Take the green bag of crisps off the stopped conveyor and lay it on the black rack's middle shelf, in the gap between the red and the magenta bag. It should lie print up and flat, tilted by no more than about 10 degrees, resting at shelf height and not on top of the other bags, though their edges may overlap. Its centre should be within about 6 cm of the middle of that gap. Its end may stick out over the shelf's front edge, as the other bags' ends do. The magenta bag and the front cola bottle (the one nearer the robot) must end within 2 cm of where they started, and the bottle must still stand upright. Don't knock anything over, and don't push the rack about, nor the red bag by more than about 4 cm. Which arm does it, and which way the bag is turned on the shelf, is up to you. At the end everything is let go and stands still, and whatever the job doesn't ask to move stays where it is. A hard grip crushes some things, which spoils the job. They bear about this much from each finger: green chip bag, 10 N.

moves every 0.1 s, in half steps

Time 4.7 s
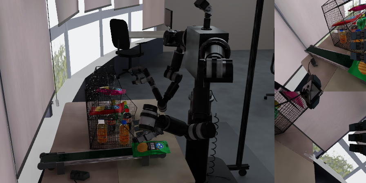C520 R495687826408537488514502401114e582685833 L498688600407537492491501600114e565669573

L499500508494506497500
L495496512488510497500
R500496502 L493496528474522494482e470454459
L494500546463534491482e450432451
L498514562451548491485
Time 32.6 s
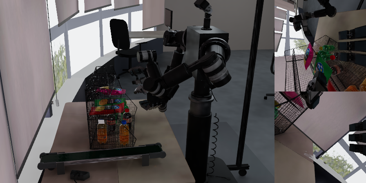C520 R495687826408537488514502401114e582685833 L505677713440512579554578530067e531642641

hold
hold
hold
hold
hold
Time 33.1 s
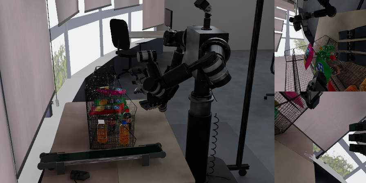C520 R495687826408537488514502401114e582685833 L505677713440512579554578530067e531642641

done
